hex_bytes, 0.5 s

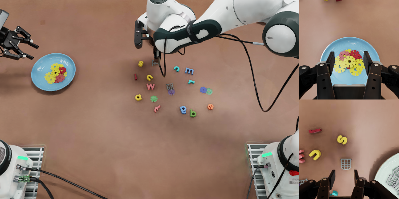R 38 1022 688, 0 100 0, 1 0 100, 44. L -472 920 636, 77 62 -16, -20 0 -98, 53. Camera 1083, 0 91 42, 100 0 0

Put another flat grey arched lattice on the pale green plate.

82781A92080080080081380080080080080080065F
